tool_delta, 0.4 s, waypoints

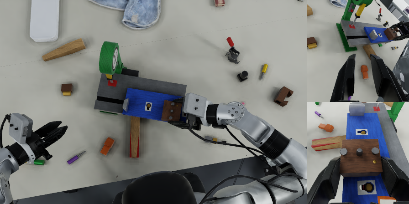R 55 830 191, -85 51 16, 19 1 98, 51. L -229 765 139, 67 41 62, 74 -43 -51, 21. Camera 926, 0 97 26, 100 0 0

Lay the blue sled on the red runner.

R493500504500500500460 L500500500500500500501
